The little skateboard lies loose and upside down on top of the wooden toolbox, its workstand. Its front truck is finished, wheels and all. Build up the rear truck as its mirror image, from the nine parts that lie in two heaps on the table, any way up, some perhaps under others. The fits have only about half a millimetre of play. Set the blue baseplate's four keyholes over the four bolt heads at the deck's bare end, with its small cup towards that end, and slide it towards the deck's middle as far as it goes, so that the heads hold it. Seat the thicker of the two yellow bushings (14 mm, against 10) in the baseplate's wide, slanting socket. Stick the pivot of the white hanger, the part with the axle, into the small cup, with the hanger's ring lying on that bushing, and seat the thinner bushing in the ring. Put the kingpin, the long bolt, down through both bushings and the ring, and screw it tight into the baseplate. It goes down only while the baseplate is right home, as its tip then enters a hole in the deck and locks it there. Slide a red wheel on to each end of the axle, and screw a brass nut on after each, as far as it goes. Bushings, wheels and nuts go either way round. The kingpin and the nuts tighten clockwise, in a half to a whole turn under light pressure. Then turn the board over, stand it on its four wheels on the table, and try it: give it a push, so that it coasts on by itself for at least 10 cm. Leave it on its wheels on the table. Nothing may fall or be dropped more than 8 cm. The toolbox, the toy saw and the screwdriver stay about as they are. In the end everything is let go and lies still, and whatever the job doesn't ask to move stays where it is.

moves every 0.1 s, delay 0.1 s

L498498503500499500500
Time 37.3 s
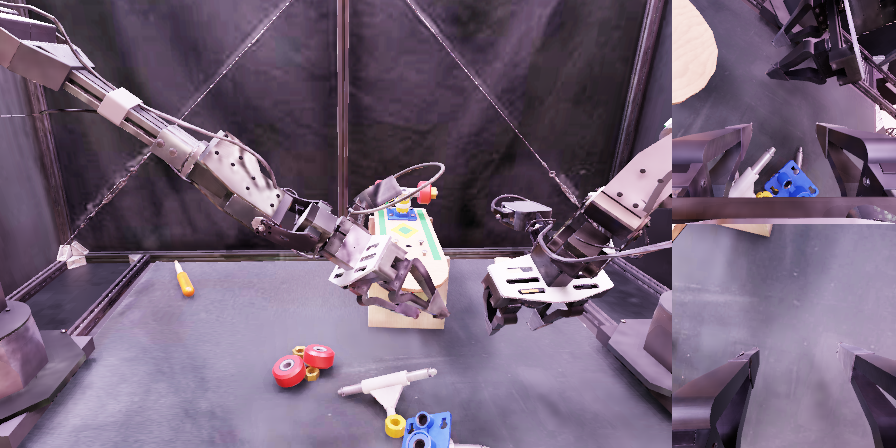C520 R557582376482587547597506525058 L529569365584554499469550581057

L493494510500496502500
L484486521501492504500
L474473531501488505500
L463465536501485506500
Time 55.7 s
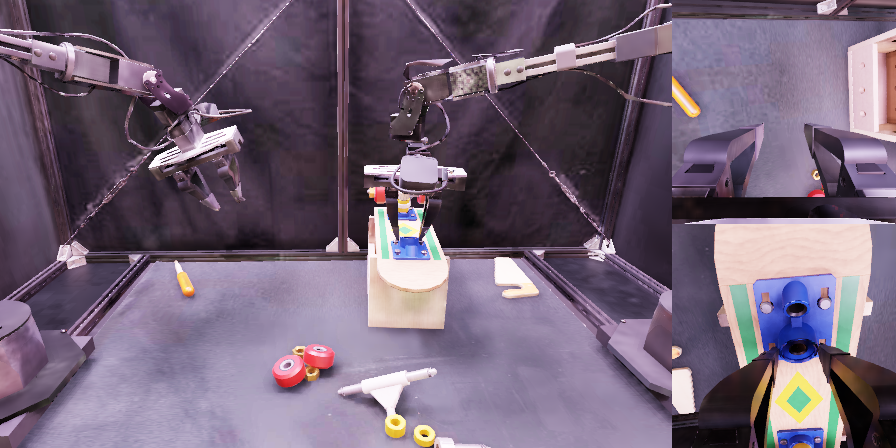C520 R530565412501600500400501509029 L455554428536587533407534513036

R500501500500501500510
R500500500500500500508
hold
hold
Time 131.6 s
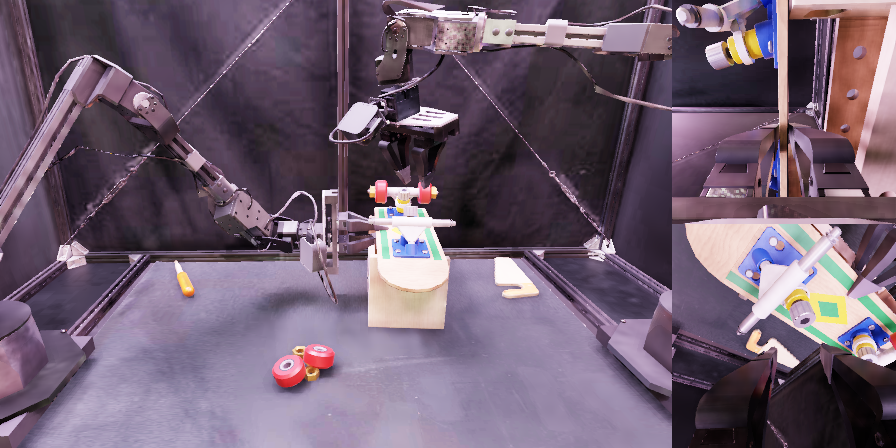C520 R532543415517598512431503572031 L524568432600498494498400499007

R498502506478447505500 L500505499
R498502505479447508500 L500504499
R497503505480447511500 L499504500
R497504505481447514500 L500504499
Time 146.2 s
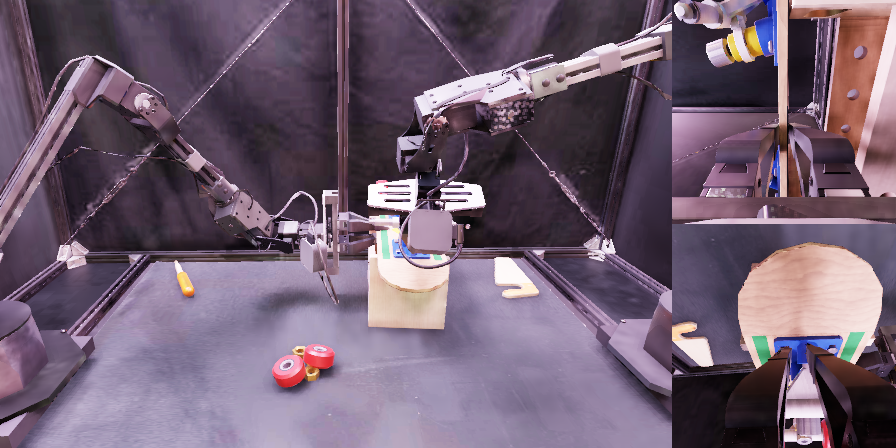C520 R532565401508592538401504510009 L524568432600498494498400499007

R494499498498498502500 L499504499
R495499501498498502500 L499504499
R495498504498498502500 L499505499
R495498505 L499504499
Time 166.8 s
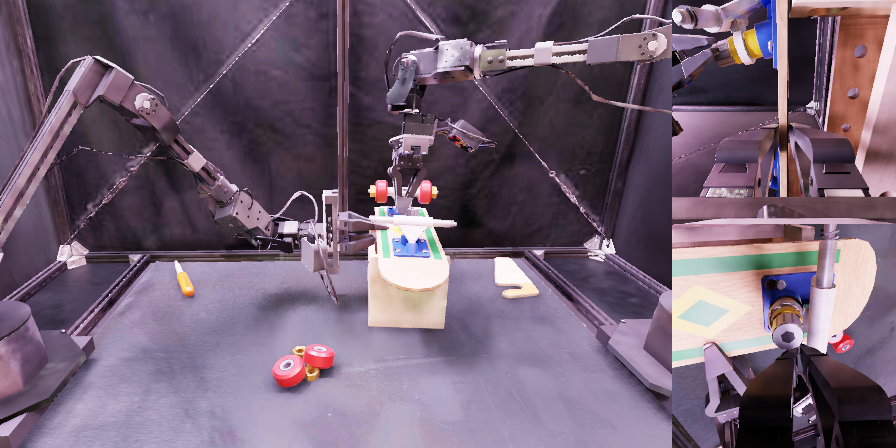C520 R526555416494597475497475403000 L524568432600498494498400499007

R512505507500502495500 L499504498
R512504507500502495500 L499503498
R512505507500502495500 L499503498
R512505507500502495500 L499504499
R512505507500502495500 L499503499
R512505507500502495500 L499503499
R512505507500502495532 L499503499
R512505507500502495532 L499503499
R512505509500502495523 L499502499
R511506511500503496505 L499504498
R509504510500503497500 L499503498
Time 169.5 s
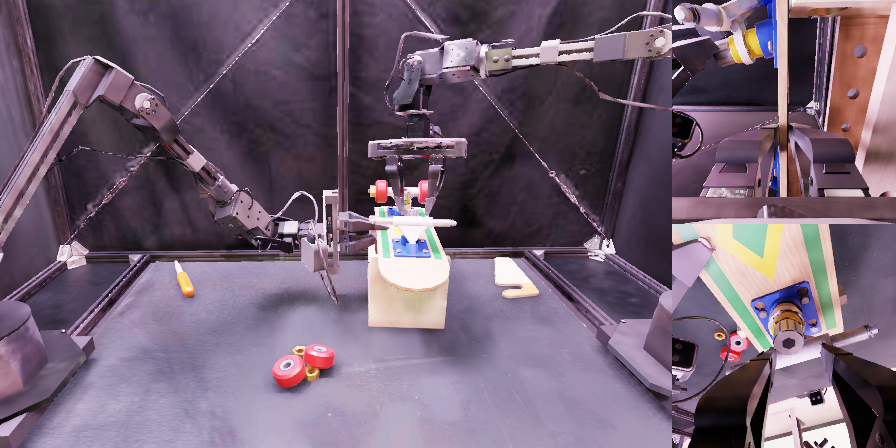C520 R530555413496596472596496472031 L524568432600498494498400499007

R499501507502480506500 L499503498
R496502509503493503500 L499503498
R494503511503499502500 L499503499
R494503510 L499503498
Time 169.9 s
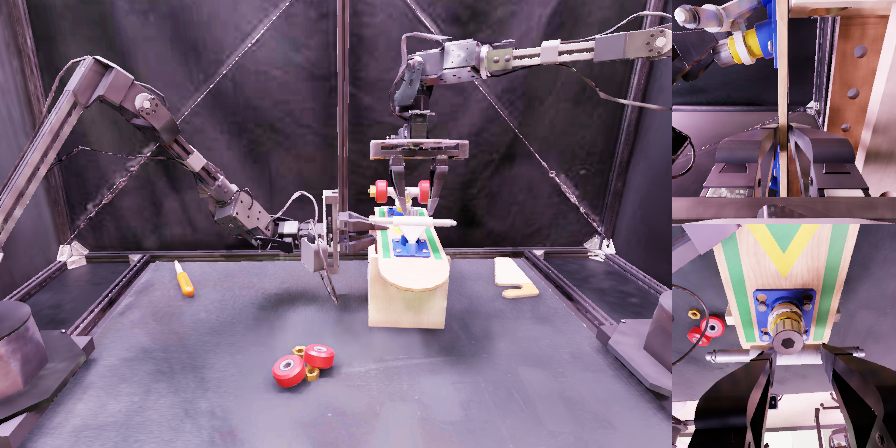C520 R531555414497596472600502496032 L524568432600498494498400499007

R495503509 L499503498
R496501508 L499504498
R496501507 L499504498
R496500506 L499504499
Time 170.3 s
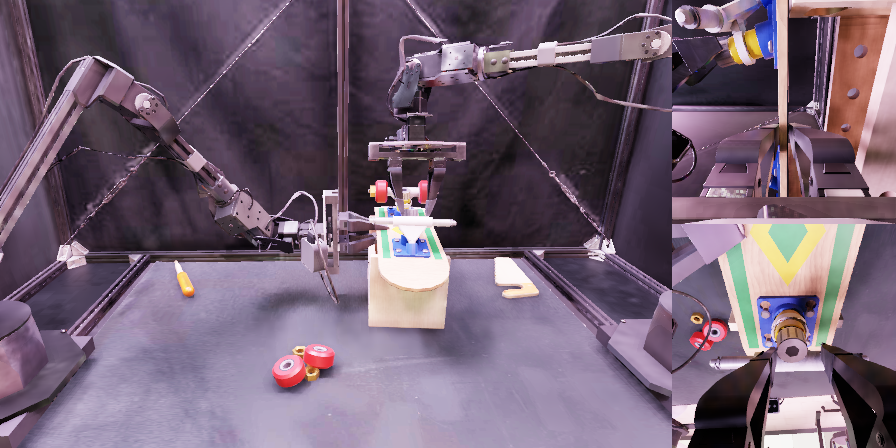C520 R530556415497596473600502496032 L524568432600498494498400499007

R497500505 L499503499
R497500505501500501468 L499502498
R497500504501500501468 L499502499
R500500503501500500479 L499503498
R500500502500500500480 L499502498
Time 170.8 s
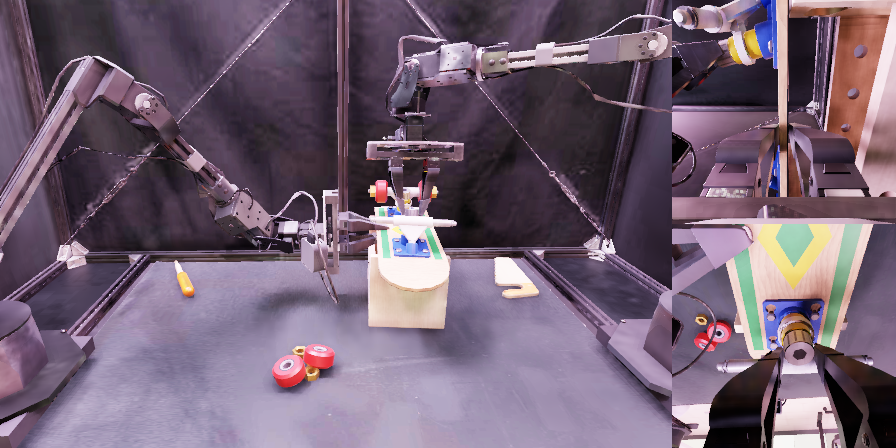C520 R529556416496596474600503496021 L524568432600498494498400499007

R500500502501500500480 L499503499
R500500502 L499504499
L499503498
R500501502500501500490 L499503498
R501500501500502499490 L499503498
R500501501500513497490 L499503499
R501501501500524494490 L499503498
R501501501499538490490 L499503499
R501501500498548487490 L499503498
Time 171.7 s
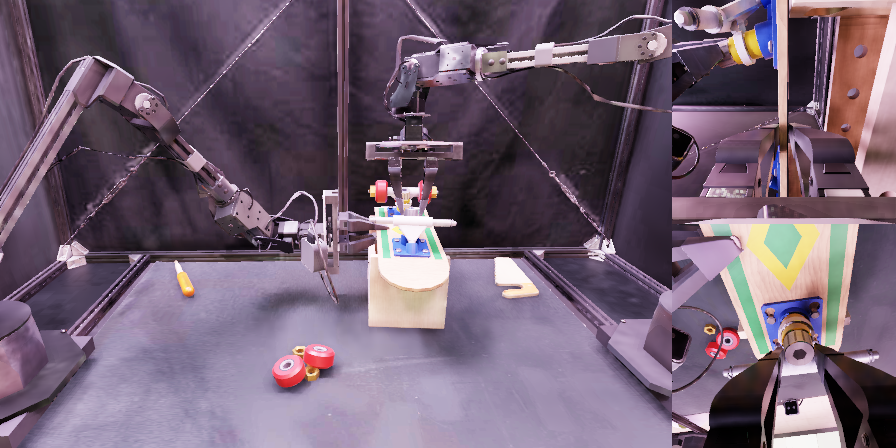C520 R529556416496597474597498478021 L524568432600498494498400499007

R501501499498551486490 L499503498
R502501499497550487490 L499503499
R501500498497549488490 L499503498
R501501497497549488490 L499503498
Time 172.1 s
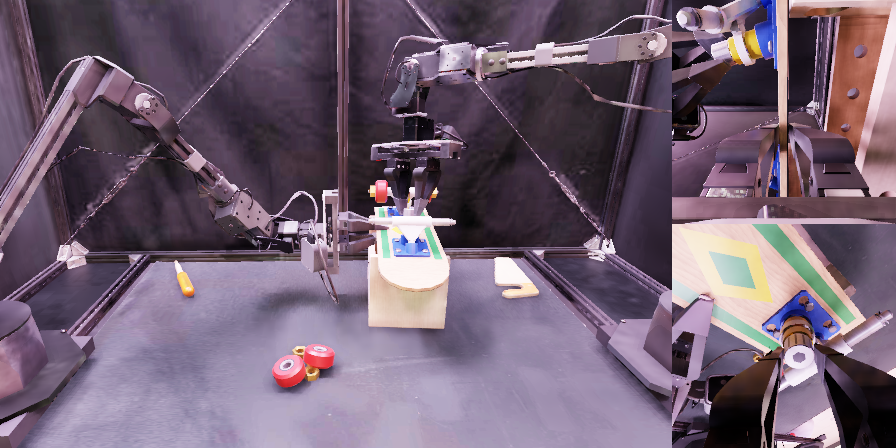C520 R529556417496597476571485431021 L524568432600498494498400499007

R501500497497548488490 L499503499
R501500497497546489490 L499503498
R502501498498535491490 L500503498
R501500497498525494490 L499503498
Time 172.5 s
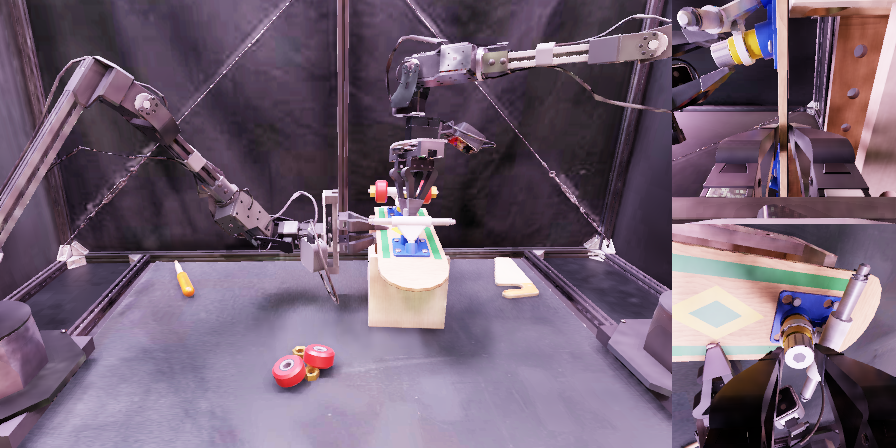C520 R529556417497597476513476404021 L524568432600498494498400499007

R502500497499514496490 L499503499
R501500497499508498490 L499503498
R501501497499504499490 L499503499
R501501498499503499490 L499503499
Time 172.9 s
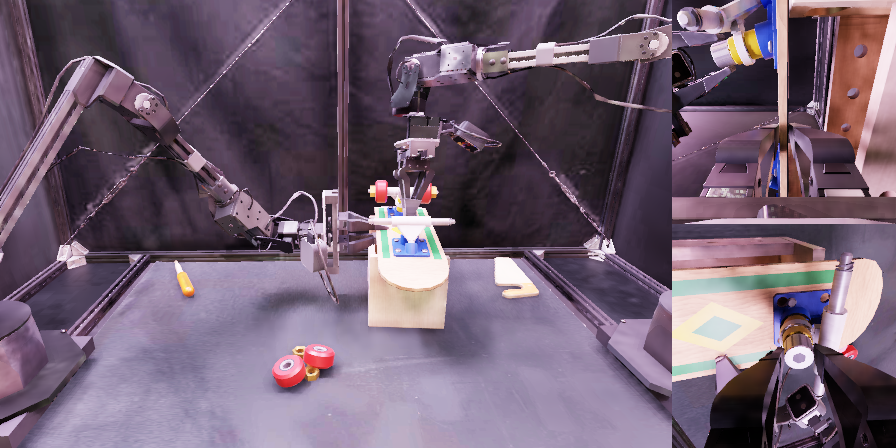C520 R529556417497597476498476403020 L524568432600498494498400499007

R501501497499503499490 L500503498
R501500498 L500503498
R501500497 L499503498
R501501497 L500503498
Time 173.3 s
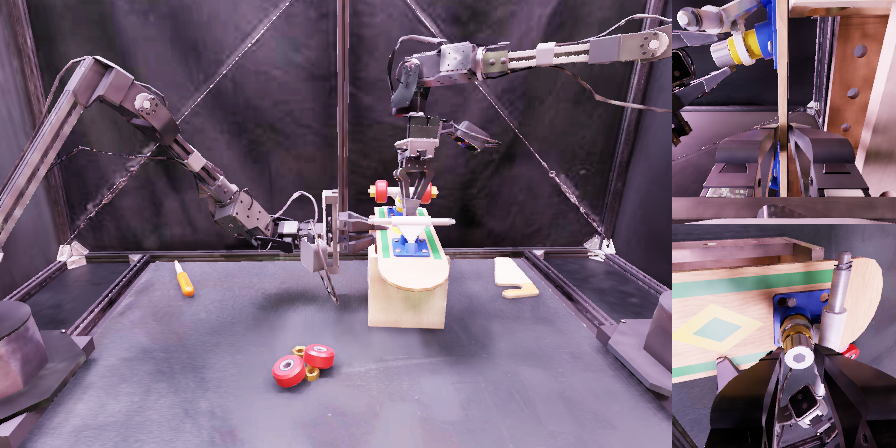C520 R530556417497597476497476403020 L524568432600498494498400499007

R501501498 L499503499
R501501498 L499503499
R501500498 L500503498
L500503498
R500501498 L500503498
L500503498
R501501498 L499503499
L499503499
L500503498
L500502499
L499504498
R500500499500500500514 L500502499
R500499501500500500511 L500499498500501500494
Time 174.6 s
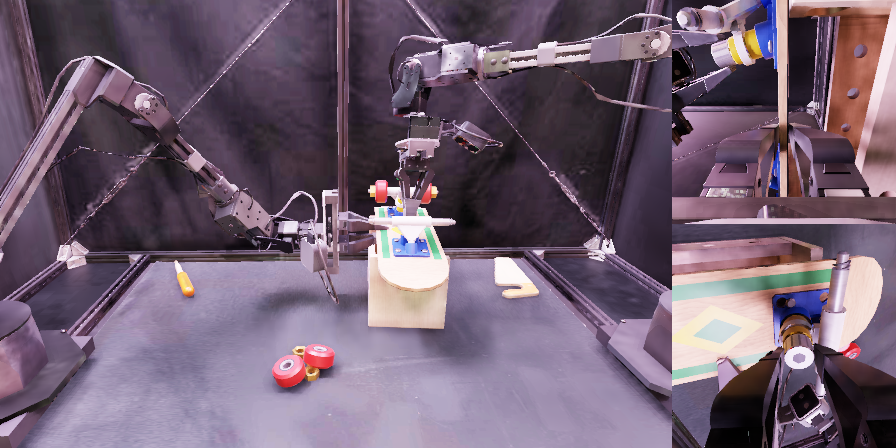C520 R530556417497597476495476403021 L524568432600498494498400499007

R500499501500500501508 L500499499500500500524
R498498501 L500498500500500500524
R497495502 L501497499500500499518
R497491502 L501491501
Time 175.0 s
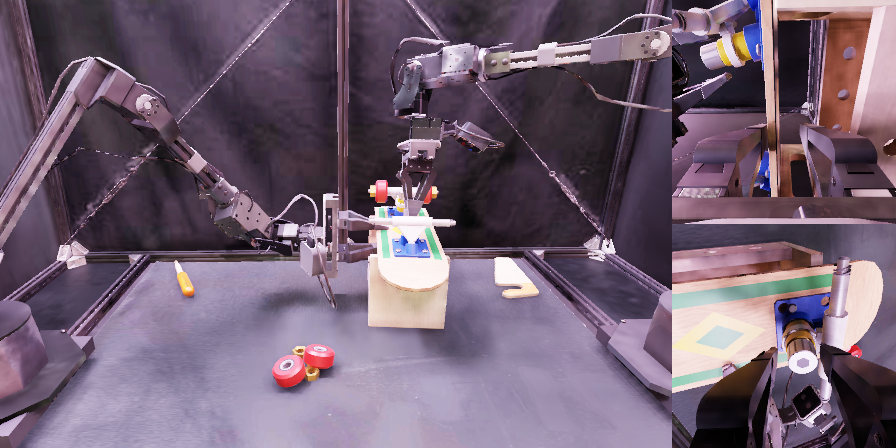C520 R531557418497597475493475403030 L524571432600500494500400499027

R497481505 L496490502
R495472508 L492489505500499497500
R490467500503498506500 L481490506
R485467490504497508500 L470490507
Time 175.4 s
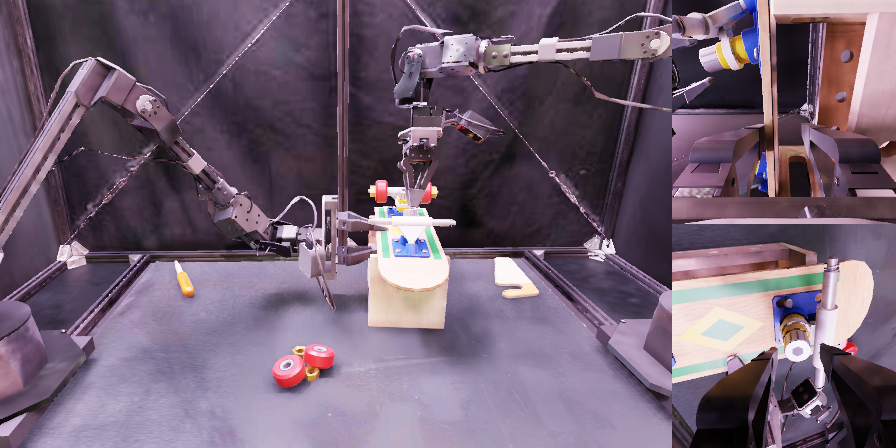C520 R531552418498597475494475403030 L523571431600500493500400499031

R474475467506496514500 L463491510504502499500
R465483447508494517500 L461491511508505501500
R458497433508493519527 L467496509518516505500
R457506426508493518527 L476493502528527507500
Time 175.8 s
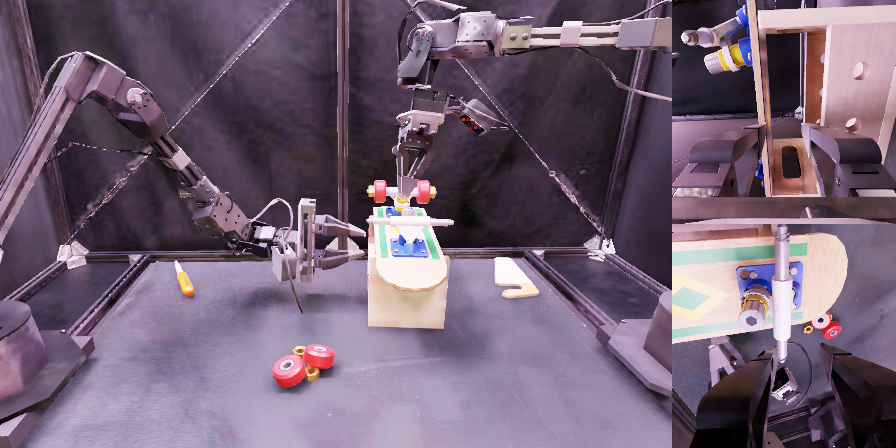C520 R524546407485597480498480402036 L512575430599505486504400494031

R459512432507494517516 L482495493537537507500
R461515437507494516500 L484500487542542507500
R467516452506495514500 L480504479544545505500
R472516463505495512500 L478506474545547502500
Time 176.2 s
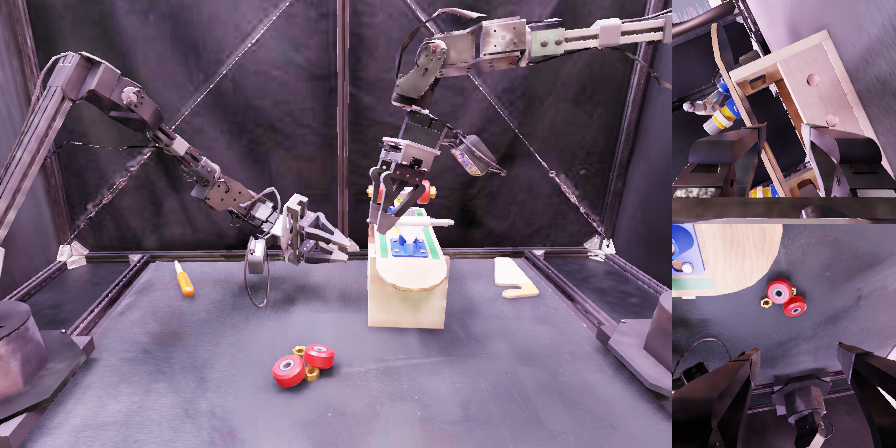C520 R512551384469594486506487401057 L505578426582531452504413451031

R480512476503496508500 L474504468545547499527
R485509486502497506500 L472501463544548497527
R490505493502498503500 L471494461543548494516
R493504495501498502500 L471493459543548492500
